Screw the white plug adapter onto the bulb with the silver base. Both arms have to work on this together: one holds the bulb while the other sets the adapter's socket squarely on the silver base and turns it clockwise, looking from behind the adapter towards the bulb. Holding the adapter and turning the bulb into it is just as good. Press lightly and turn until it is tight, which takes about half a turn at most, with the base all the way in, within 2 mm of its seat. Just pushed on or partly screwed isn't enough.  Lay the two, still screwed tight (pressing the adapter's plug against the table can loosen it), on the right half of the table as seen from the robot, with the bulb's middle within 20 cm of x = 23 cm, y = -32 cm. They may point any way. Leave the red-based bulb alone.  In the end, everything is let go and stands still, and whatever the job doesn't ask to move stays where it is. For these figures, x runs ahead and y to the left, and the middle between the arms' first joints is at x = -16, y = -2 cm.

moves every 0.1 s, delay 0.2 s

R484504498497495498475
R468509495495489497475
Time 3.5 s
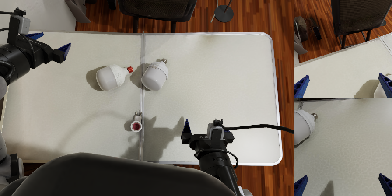C578 R553677267498558581600502501104e555614148 L428650333532559574593497462104e402635224

R450511494493481496484
R442513492491474494500
R439511493491470495500
R441510494492469496500
R445508494494468497500
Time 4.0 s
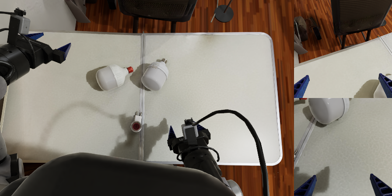C578 R532683263479569569595497532079e561619154 L428650333532559574593497462104e402635224

R448508492495467497500
R456511492497468498500
R461514493498469500500
R477519496498476500500
R487520499499482500500
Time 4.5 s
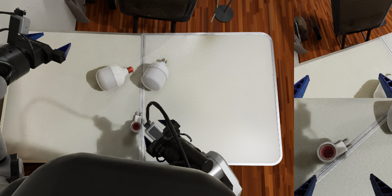C578 R506688259450576541562498579079e575630175 L428650333532559574593497462104e402635224

R496513500500491500500
R499504500
hold
hold
hold
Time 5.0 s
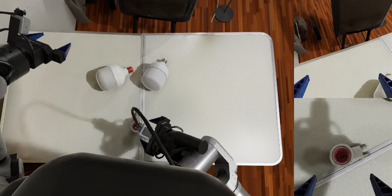C578 R501694258442576529544500590079e579632188 L428650333532559574593497462104e402635224

hold
R490509504499496500500
R481518508499491499500
R479524511500494499500
R481525509
R486520505
R491514504
R496507502500500499460
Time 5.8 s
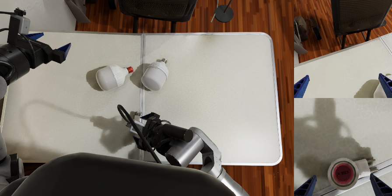C578 R492703261440577524537500593079e574637195 L428650333532559574593497462104e402635224

R498503501500499500460
R499501500500500500460
R501501501500500500460
R501501500500500500460
R501501500500500500460
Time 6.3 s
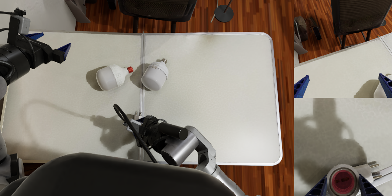C578 R490706262440577524537500593046e572638197 L428650333532559574593497462104e402635224

R501501500500500499460
hold
hold
hold
hold
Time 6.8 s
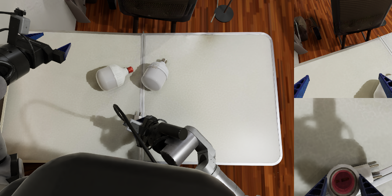C578 R490706262441577524537499593046e572638197 L428650333532559574593497462104e403635224

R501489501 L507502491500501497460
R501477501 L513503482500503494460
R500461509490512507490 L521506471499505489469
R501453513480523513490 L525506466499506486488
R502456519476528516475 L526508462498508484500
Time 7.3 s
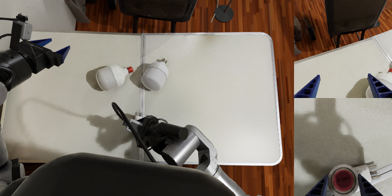C578 R490700262441577522540504592035e572638197 L432651328538557573591491459067e404636220

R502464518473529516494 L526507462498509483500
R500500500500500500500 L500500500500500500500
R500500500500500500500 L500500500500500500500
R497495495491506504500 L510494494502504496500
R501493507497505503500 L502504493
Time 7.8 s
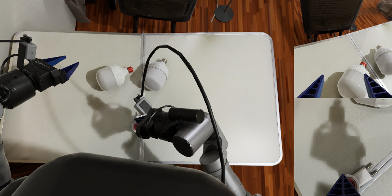C578 R491687266435573520561536570000e568639199 L442653316555550567583475451060e406636208

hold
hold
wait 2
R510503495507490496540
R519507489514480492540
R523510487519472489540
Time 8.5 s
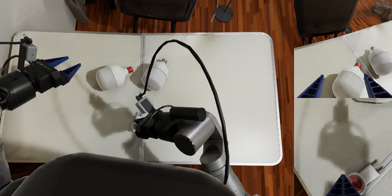C578 R491686266434572519562539568005e569639199 L443653314557548566582473449060e406636207

R522511487522467488540
R515511491518472491536
R509510494513478493522
R504506498507489497508
R501502500502497499500
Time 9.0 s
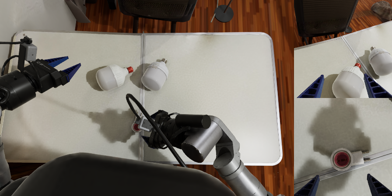C578 R501692260439579512525504597074e581633200 L443653315557548566582473449060e407636207

hold
hold
hold
hold
hold
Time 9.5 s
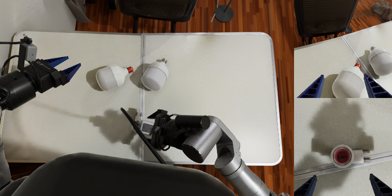C578 R502693260440579512519500598078e582633201 L443653315557548566582473449060e407636207

hold
R491511502
R483522503500499502500
R478527503
R480528503
R484521502
R490514501
R495507501500500500460
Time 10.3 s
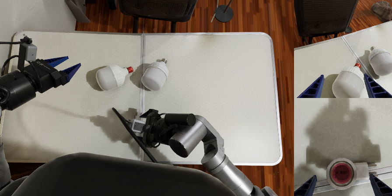C578 R493703262439578511518500598078e575637203 L443653315558548566582473449060e407636207

R498503501501500500460
R500501501501500500460
R500500500500500500460
R500500499500500500460
R500500499500500500460
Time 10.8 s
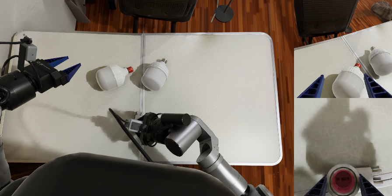C578 R491706262439578512518500598047e573638204 L443653315557548566582473449060e407636207

R500488500500500500460 L504502494499501497500
R500477501 L508504488499501494500
R499462509490512504490 L511507480498502489500
R499454515480524508490 L515508476497503486500
R498455521475530510490 L515510476496504485500e500494480
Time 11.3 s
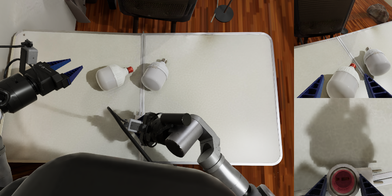C578 R491700262439578510522504598047e573638205 L446653311562544565578467448060e408636205

R500463521473531510490 L516509476496505484500e496493483
R500469522472531510490 L515511476495506484500
R500473521470531510490 L516510477495506483500
R500476521469530510490 L517508478495506483500
R500477522469529509490e500496522 L517508479494507484500e497499500
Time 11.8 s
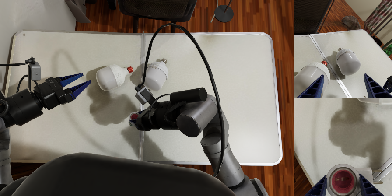C578 R490681270431572508562552559047e566640211 L454656300578527557560444444060e410635197

R500478523468528509490e506494524 L517507482494508485500e493499504
R501480524468527508490 L517509482494508486500
R500481523467527508490 L519506484494509485500
R500480524467527509490e503493520 L520505487494509485500
R500480525467525508490e509490522 L519504491495508488500
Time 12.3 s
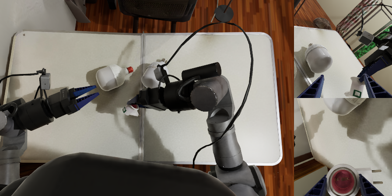C578 R490670281424564506563576482047e563639222 L463659290589507544534425443060e411636199

R502482525467523507490 L518503494495507490500
R500484522474518506490 L515501497496506492500
R500487519481513504490 L514500499497505494500e499502513
R499492510490506502490e509493510 L508500500499502497500e497500507
R500497504498502501490e511495504 L503501499
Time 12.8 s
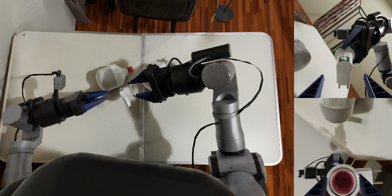C578 R490661292418557504535555424047e563636230 L472659287594492533512416447060e413639206

hold
hold
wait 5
L512499505
L524498510499501501500
L531495511
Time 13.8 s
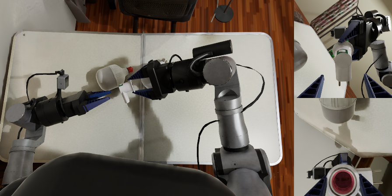C578 R489659294417556504531552420047e565634233 L474660287594491532510416447060e413639208

L530495511
L523496507
L516497505e497500505
L508499503500500500460e492498503
L504500500500501500460
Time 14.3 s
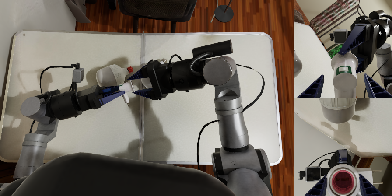C578 R489659294417556504531552420047e565634233 L486658292594492532511415448060e417641211

L501499500500500500460
L500500501500500500468
L500500501500500500468
L500500501500500500468
hold
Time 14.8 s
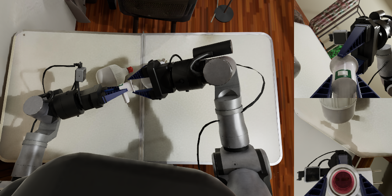C578 R490659294417556505531552420047e565634233 L487658292595492531510415448033e415640211

hold
R500499499500500500532
R500499499500500500532
R511494500500499500540 L493500499491502499490
R523490502500500499534e521491502 L485499497482504497490
R540496512506499489522e530483509 L485497499471506496490
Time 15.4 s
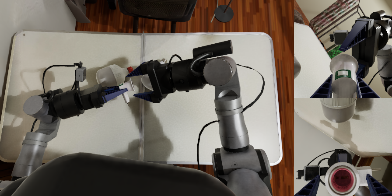C578 R490659293417556504531552420075e566633233 L487658292595493531510414450033e414640212

R549505517512496480510 L488496502463507496490
R544517523514494476500 L492494504460507496490
R537528526514493474500 L494494504460506497490
R529536527512492474500 L496494505460505498490
R526540528510492475500 L497493506459504499490
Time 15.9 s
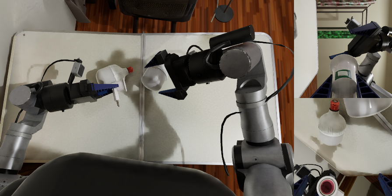C578 R510662300435576509550552431103e576626238 L481656293597502523500400510033e404636219

R519534522507494482500 L498493507461503500490
R514526517504496487500 L498493507463502501490
R507514510502498493500 L499494506470501501490
R502503505 L500495505478501501490
R501500503 L500498502489501501490
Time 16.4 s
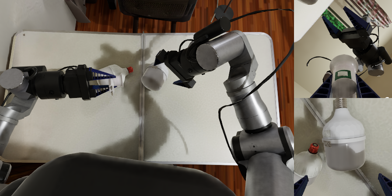C578 R520679311462591515573539444103e575621245 L479653297598514512501432573033e395629229

R501500502
R501500502
R501499502
R501500502
R501500502
R501500502
R501500502
R501500502
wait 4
R495512501501498500500
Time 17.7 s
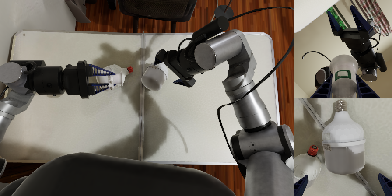C578 R521679312463592515573539444103e574621246 L479652298598516509502443582033e393627232

R491525502502497499500
R486537502
R485542503500499499500
R486538502
R488532503
R492523503
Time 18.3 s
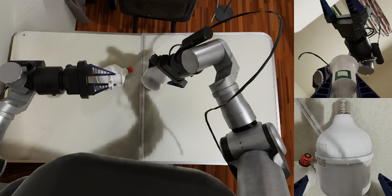C578 R515694314463592517576540448103e568624246 L479652298598516509502443582033e393627232

R495516501
R498508501499500500460
R498503500499500500460
R499500500500500500460
R499500499500500500460
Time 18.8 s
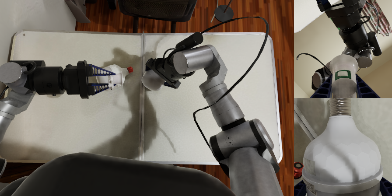C578 R512702315464592516576539448095e562625248 L479652298598516509502443582033e393627232

R499500499500500500460
hold
hold
R500490499 L497498505488498499490
R500480499 L494496511477497499490
R499465502508489499490 L493496515467496500490
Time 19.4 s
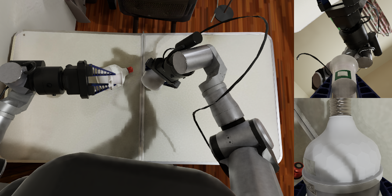C578 R512702315464592516576539448095e563624248 L478652298598516509501447584033e392626233

R498455503515477497490 L493496516460495499490
R497458502519469495490 L493497515458494500490
R497465502521466494490 L493497514458494501490
R497470502522466493490 L494496514459494501490
R497473503523467492490 L494497513458494501490
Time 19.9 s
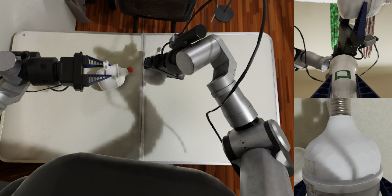C578 R512685316463590523590541486095e570622248 L475650304598520505493512599033e389620240

R497475503523467491490 L494497513458493501490
R497477503523467490490 L494497512458493502490e498488514
R497478503523468488490 L494497513459492503490e499488514
R497480502523469488490 L494496513459492503490
R497480502523469487490 L493496514459492503490
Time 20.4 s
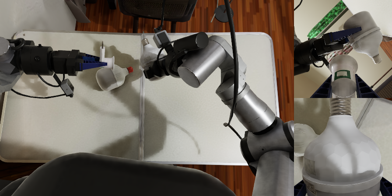C578 R511672317460585535583517554095e579617246 L472648311597523500481579558033e387613249

R498481503523470486490 L493497513459492503490
R496481503523471486490e511492497 L493496515461492504490
R497482502522473485490e510493497 L493496515462492505490
R497486501516480488490 L493495515470493504490
R497489501512485491490 L493496513478494503490
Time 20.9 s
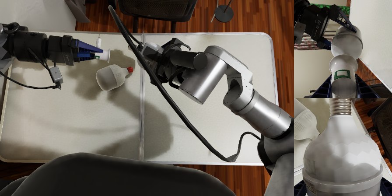C578 R510663319458578547540469586095e586612245 L468646317596527495473595484033e387605257

R498492501507492496490 L496498508489497501490
R499497500502497499490 L499499503
hold
hold
hold
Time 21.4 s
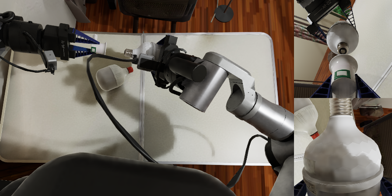C578 R510659319458575550520454586095e589609245 L466645321596529494471586458033e390602262

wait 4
L512505501
L524509501500501499490
L530510499
L528509500
L523507499
L518506498
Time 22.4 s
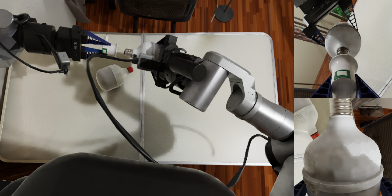C578 R510659319458575550520454586095e589609245 L475648322596527493472586458033e393605264

L513505499
L512504499
L509503499
L507503499
L504502500
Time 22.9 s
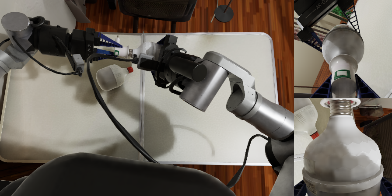C578 R510659320458575550520454586095e589609245 L483650321596527493472587458033e396607265

hold
hold
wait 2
L499500500502501500490
L500500500504501500490
L500500500508502499490
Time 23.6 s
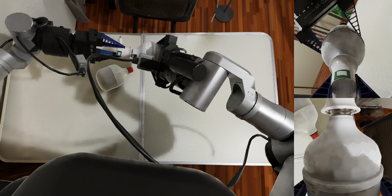C578 R510659319458575550520454586095e589609245 L485651321596527493472587459033e397608265

L500500500510503499490
L500500500515504499490
L501500500519505499490
L501500500525507498490
L500500500530509498490
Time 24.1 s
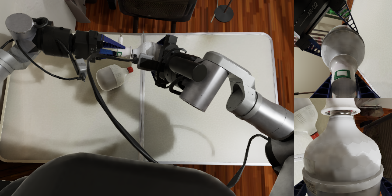C578 R510659319458575550520454586095e589609245 L485651321596528493471593479033e397609265

L500500501531509497490
L500500501531509497490
L500500500531509497490
L500499500532509498490
L501499500532509498490
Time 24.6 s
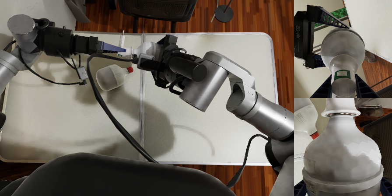C578 R510659319458575550520454586095e589609245 L486651321596528492476592531033e399612264

L501500500531509497490
L501500500525507497490
L499499500519505498490
L498499500515504499490
L499499500512504499490
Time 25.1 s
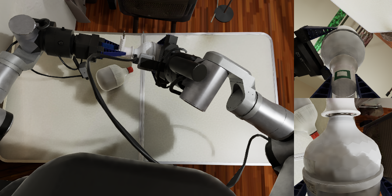C578 R510659320458575550520454586095e589609245 L486651321596528493488559580033e402615264

L500500500509503499490
L500500500500500500490
L500500500500500500490
hold
hold
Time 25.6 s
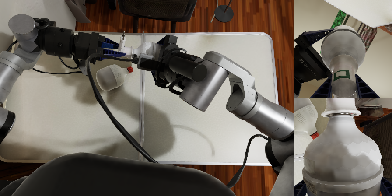C578 R510659320458575550520454586095e589609245 L486651321596528493493547588033e403616264

hold
hold
L500500500500500500530
L500500500500500500530
L500500500500500500526
L499500500500500500507
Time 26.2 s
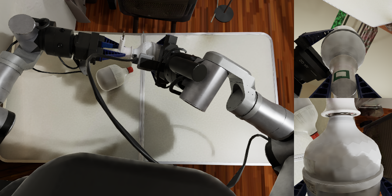C578 R510659319457575550520454586095e589609245 L486651321596528493493546588045e403616264

R511503499 L489497501
R521506499 L479493502
R540513497499502494490 L468491504
R551517496498503488490 L464490503
R557521495496503485490 L468492503
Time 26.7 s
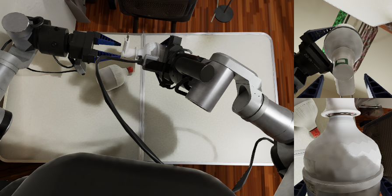C578 R515661319458576550519453586095e592608242 L481649321596528492494546589061e401614264

R558522494496502484490 L476494503
R559524494496502483490 L487497502
R558525494495503482490 L495498502
R557529493494503482490
R556529495495502483490e500504496
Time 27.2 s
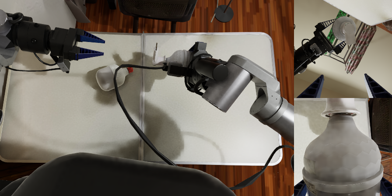C578 R543671317482587547510454588095e598603238 L470646322596528493493546588061e398611264

R553534495495502484490e498509496
R550539493494503485490
R539542493495502488490
R531543494497502492490
R517535495498501497490
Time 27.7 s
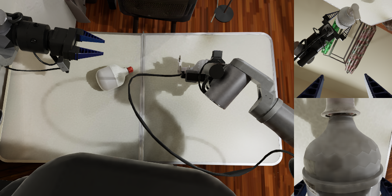C578 R569687315509591539500460592095e598605237 L469646322596528493493546588061e398611264

R510526496
R504514499
R503509498
R503504499
R502503498
